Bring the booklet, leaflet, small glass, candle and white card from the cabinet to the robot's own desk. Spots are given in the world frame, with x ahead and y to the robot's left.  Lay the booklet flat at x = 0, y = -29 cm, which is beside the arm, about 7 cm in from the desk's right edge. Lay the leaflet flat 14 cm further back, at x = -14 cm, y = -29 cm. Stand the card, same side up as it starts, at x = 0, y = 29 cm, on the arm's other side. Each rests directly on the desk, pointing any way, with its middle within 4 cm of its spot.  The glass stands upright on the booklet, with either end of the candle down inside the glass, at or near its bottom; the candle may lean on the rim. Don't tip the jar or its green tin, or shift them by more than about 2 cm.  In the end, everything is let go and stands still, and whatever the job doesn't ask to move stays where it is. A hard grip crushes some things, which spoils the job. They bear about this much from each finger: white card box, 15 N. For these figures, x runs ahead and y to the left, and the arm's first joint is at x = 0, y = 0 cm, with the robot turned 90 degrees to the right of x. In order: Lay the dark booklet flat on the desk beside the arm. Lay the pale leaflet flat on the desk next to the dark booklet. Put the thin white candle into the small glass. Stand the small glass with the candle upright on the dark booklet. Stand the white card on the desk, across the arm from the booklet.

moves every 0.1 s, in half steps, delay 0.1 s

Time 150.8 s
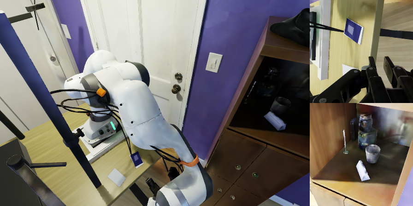C542 R504691323466565568557572461021e471572350

R718480514498516445500e516510509
R726458515500518443500e518512506
R750436520502524434500e518514506
R792398527507530421500e521516510
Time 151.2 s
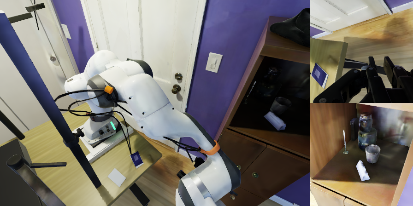C542 R538684328492570571572553456021e474573353

R712418518504522444500e516512509
R708396517507524445500e519512510
R712376518510526441500e519514510
R727346519514530433500e519516510
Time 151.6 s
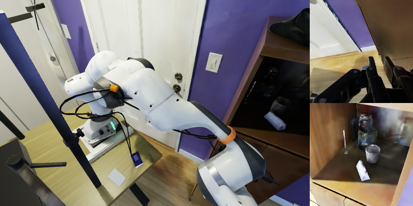C542 R575666334524563574581529450021e476574355

R714332517515530437500e521514512
R685336511514530444500e519514512
R646358505515526454500e516512509
R608390497513522465500e513512505
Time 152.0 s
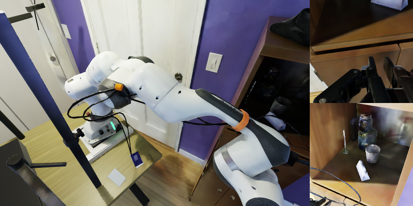C542 R606638339551542575580507441021e479575357

R571434489509518478500e509514502
R541476483504514489500e506512499
R523502483502510498500
R515514483500508500500
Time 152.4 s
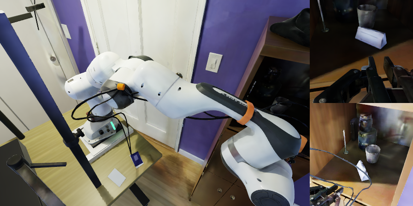C542 R616625340560530574577500437021e480575358

R513514483500508502500
R511514483500508502500
R509512486500508502500
R508510488500508502500
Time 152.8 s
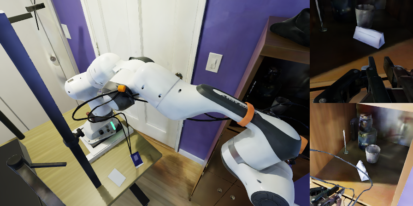C542 R617626339561530573577499436021e480576357

R505506493
R501502496
hold
R496500501
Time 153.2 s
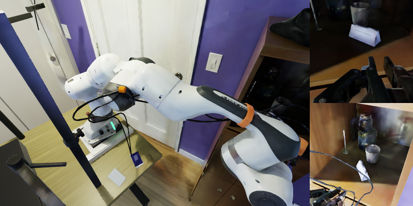C542 R618627338563531571575499434021e480577357

R496500501
R494500501
R497500503
R497500503
R497500503
R497500503
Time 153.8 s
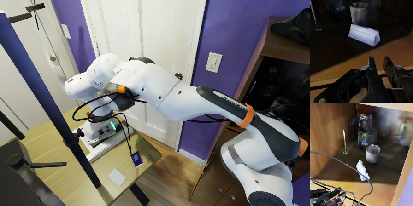C542 R618627338563530571575500434021e480577357

R497498503
R496498501
R498496500
R498496500
R498496500
hold
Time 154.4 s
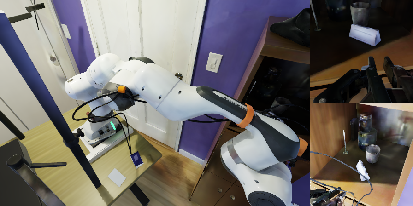C542 R618627338563530571575500434021e480576357

hold
hold
hold
hold
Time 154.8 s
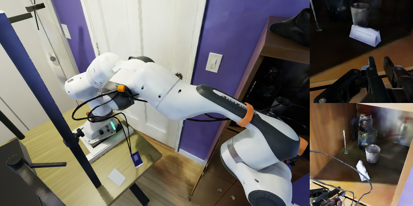C542 R617627338563531571575500434021e480576357

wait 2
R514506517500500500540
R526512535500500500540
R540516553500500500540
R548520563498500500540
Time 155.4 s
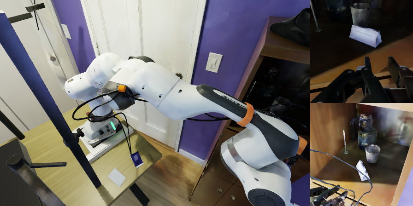C542 R619628341563530571575501433043e481576358

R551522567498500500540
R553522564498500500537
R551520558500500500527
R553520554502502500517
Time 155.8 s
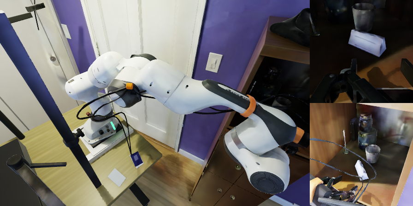C542 R626630352563532571575500434081e484576362

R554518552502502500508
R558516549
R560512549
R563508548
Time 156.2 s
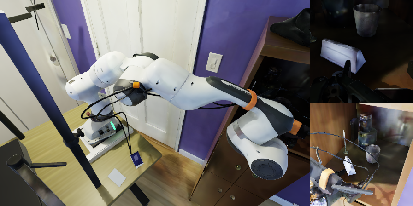C542 R631631359563532571574501433089e486577365

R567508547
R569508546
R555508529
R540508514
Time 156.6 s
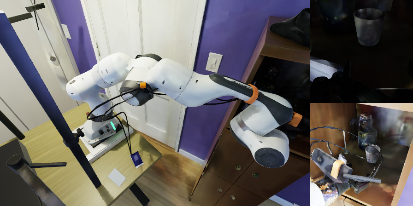C542 R638632368563532571574501433089e490580368

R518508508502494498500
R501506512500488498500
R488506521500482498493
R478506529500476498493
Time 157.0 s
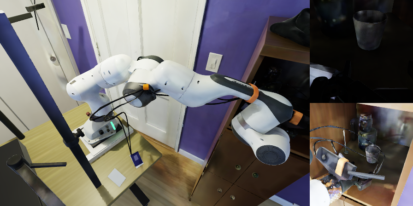C542 R639632370562531572575501434087e491582369

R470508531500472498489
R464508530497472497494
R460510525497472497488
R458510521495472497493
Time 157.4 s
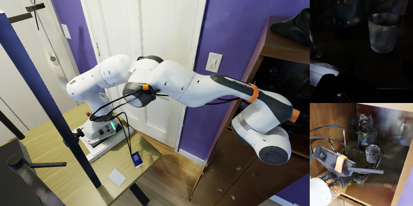C542 R635631375555530578581502442074e491582369

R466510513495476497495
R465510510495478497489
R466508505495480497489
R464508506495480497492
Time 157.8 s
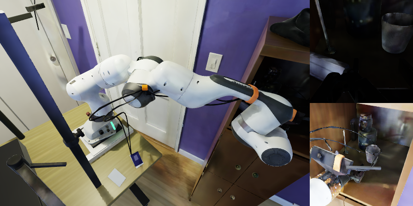C542 R631632377549530582585502448057e491582368

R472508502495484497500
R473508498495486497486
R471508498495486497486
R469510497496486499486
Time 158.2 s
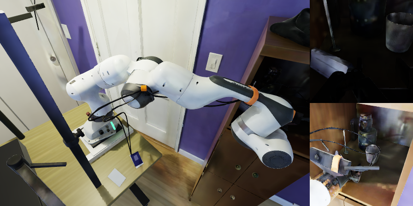C542 R629631376548530583586502450052e490582368

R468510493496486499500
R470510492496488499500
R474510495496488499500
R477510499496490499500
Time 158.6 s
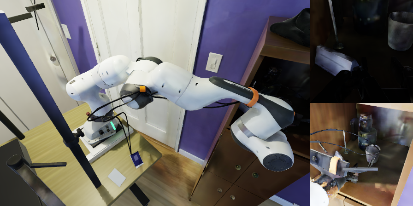C542 R627631375546529584587502451043e490582367

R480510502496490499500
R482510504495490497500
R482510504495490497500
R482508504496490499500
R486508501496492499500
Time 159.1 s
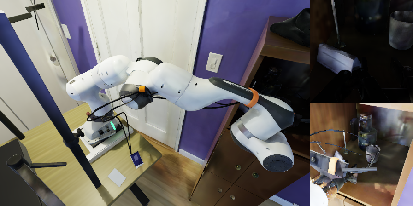C542 R626632375545530584588501452043e489582366

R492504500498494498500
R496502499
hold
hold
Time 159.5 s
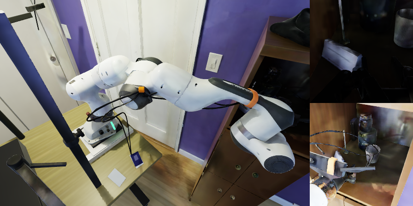C542 R624633375543531585589500455043e489582366

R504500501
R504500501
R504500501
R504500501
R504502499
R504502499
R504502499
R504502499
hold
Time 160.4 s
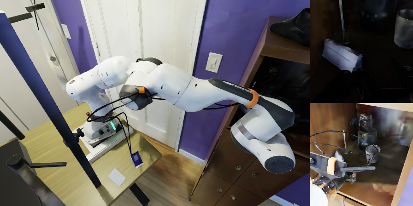C542 R624633375542530585590500456043e489582366

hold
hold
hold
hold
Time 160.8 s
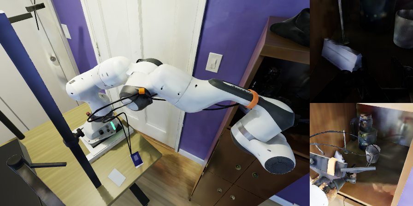C542 R624633375542530585590500456043e490583366

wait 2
R505468497
R512434491503500503500
R506408507506496507486
R499398523508492509486
R485408552510486510489
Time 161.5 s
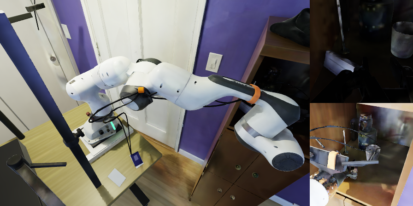C542 R625622376540529587590502457030e490583367

R473420573511484514500
R464428588512480516500
R457430593512480516500
R467448564506486511500
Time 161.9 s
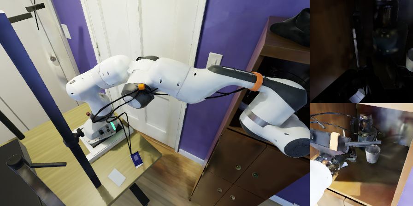C542 R621610388529524592594510468029e491581369

R477470534504494507500
R482488512501498506500
R484498501
R485500499
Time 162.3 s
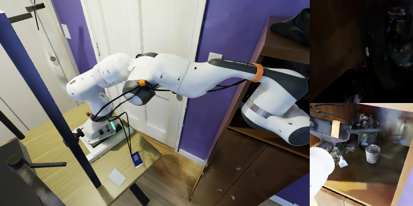C542 R620606392526524594595512471029e491580370

R485498499
R485498499
R488498501
R491500504
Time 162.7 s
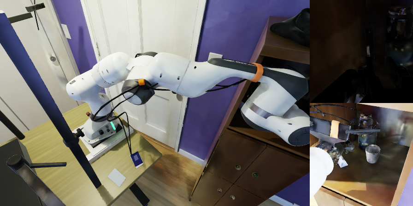C542 R619606392526524594595513471029e490579370

R495504505
R499504504
R502504502
R506502499
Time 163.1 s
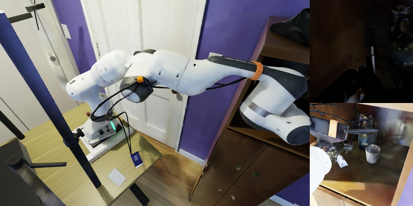C542 R618606393525524594595515471029e489576370

R507500496
R507498496
R507498496
R508498498
R508498498
R508498498
R508498498
R508498498
R506500501
R506500501
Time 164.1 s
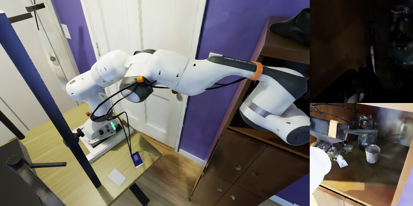C542 R618606392525524594595514471029e489577370

R504502501
R504502501
R508504519500498500500
R511508534500494500500
R511506532
R510508537
R509508533500494502500
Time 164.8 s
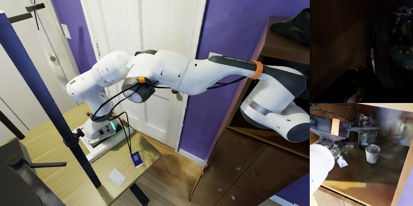C542 R619607396524524594595513472029e490578371

R508508529
R507506521
R504504518500496502500
R503504516
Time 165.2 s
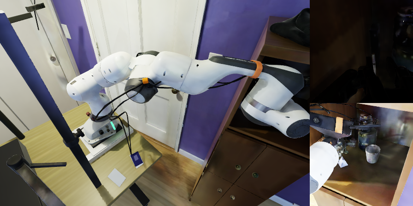C542 R620608401522524595596513475029e492580373

R503502516
R502504518498496502500
R504504520
R504504518
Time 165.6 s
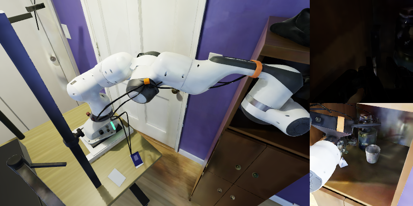C542 R621608403521523595596512476029e493580374

R501504512
R499504504e507516503
R500504500e506514501
R500504498e506514499
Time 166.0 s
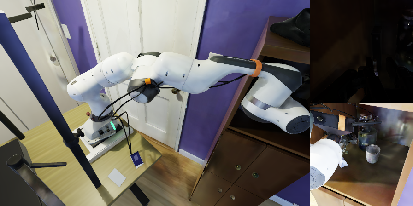C542 R621608405520523595596512477029e493581374

R500504498499498504472e506514499
R498504498499498504472e506514499
R498506498499498504475
R496504501499498504485
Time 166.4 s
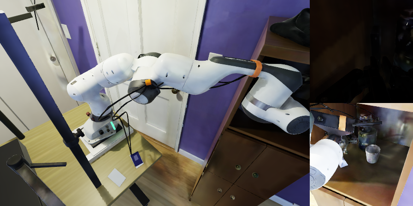C542 R622608404521523595596513476006e494582374

R494502501498498502495
R492502502
R492502502
R492502502
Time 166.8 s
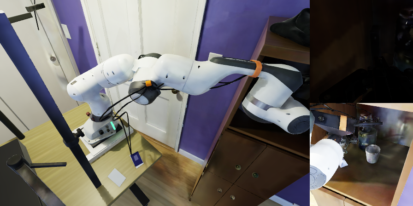C542 R622608404520524595596513476005e494583374

R492502502
R494502501
R494502501
R496502499
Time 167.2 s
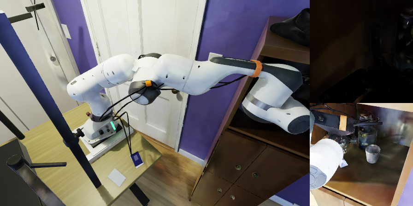C542 R622608405520524595596513477005e494582374

R496502499
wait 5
R505478487508506498496
R511452475518512496496
R517426455527518490496
R524402442536524486496
R532392432539530481496
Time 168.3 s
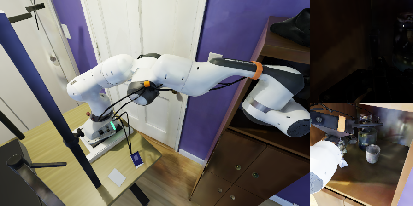C542 R622603400524517596596514474005e492581372

R538394430540534479496
R556410435532540477496
R571426442522546477496
R559448463513536483496
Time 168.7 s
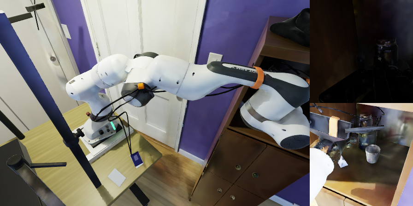C542 R628591389539500592591511461005e489579368

R562460472507534484496
R564468476503534487496
R568472473501536487496
R553476478502528489496
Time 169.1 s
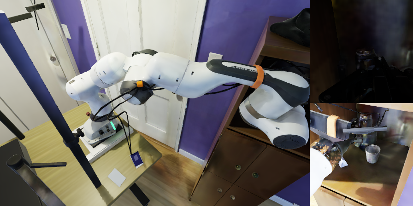C542 R635588385552497586586507449005e489577369

R547476482502524489496
R543478483502524489496
R543478481502524491496
R541478483502522491496
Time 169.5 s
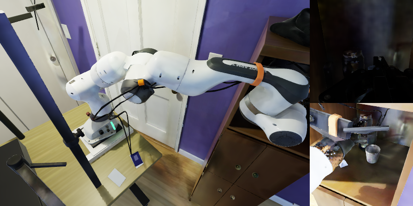C542 R639588383557498582582504443005e489576370

R538478486502520491496
R536476486502518491496
R535476484502518491496
R537476484502518491496
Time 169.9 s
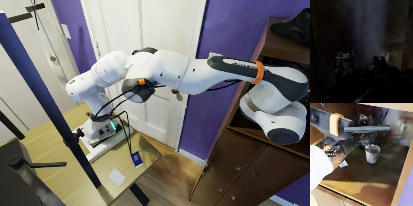C542 R643588382562498579579502438005e489576371

R534476485503516493496
R528474488505514493496
R524474489505512493496
R522474487505512493496
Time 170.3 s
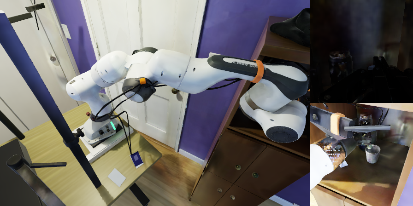C542 R644588382564498577577501436005e490576371

R522476487505510493496
R520476490505510493496
R517480492505508495496
R511488496503506495496
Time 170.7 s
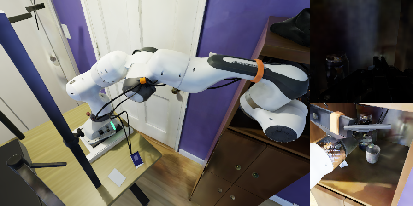C542 R646586381566496575575501434005e490576371

R507494496
R503498497
hold
hold
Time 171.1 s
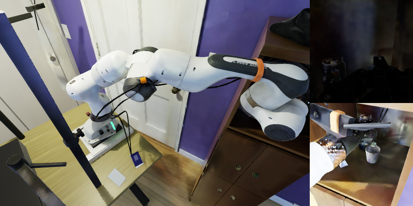C542 R647585380568495574574500432005e490576372

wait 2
R500522502498500502496
R502544502
R503562503497500505496
R504576507495498505496
R502578508493498506496
R500576508493498506496
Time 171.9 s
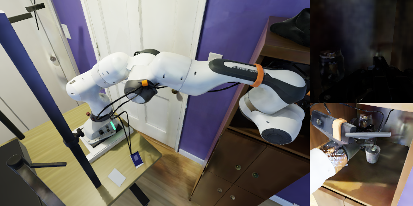C542 R648593380568496573573501432005e491579371

R500574508491498508496
R497572507490498508496
R497556507490498508496
R495538505491498506496
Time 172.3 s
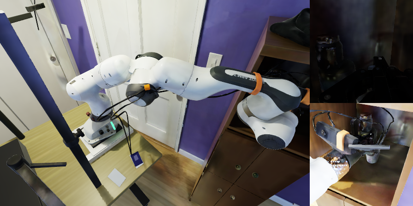C542 R649601381568497573573501432005e492581371

R480526492491498506496
R464518477491496506496
R452518467491496506496
R443514465491496506496
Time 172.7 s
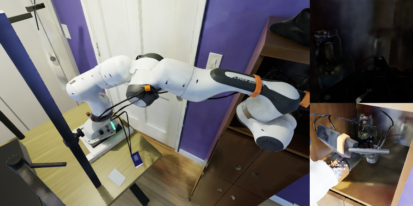C542 R648603379569498572572501431005e492582371

R441512472491494508496
R446508487493492508496
R448508497493492508496
R451510500493492506496
